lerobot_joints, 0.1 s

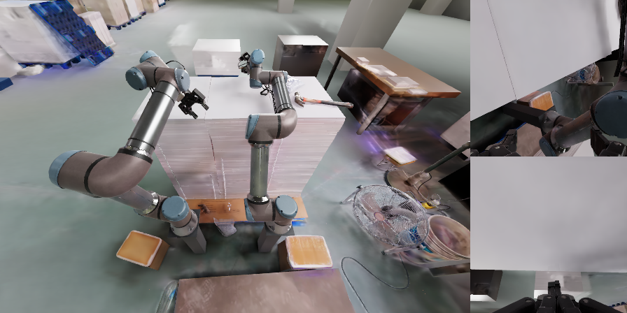R joints 89 -53 45 -135 -85 -3, 917 -133 69, 80 7 -59, -9 100 0, 0. L joints 76 -101 82 -68 -133 185, 354 139 95, -21 -65 -74, -22 -70 68, 88. Camera -340 -4 567, 66 -2 -75, -2 -100 1
{"right_j1.pos": 89.1, "right_j2.pos": -53.4, "right_j3.pos": 45.4, "right_j4.pos": -135.0, "right_j5.pos": -84.9, "right_j6.pos": -3.1, "right_grip.pos": 0, "left_j1.pos": 76.3, "left_j2.pos": -101.2, "left_j3.pos": 82.4, "left_j4.pos": -68.2, "left_j5.pos": -132.8, "left_j6.pos": 185.3, "left_grip.pos": 100}

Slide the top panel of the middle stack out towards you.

{"right_j1.pos": 89.2, "right_j2.pos": -51.1, "right_j3.pos": 42.3, "right_j4.pos": -134.1, "right_j5.pos": -85.0, "right_j6.pos": -3.0, "right_grip.pos": 0, "left_j1.pos": 77.8, "left_j2.pos": -102.1, "left_j3.pos": 84.6, "left_j4.pos": -66.8, "left_j5.pos": -134.2, "left_j6.pos": 189.0, "left_grip.pos": 100}
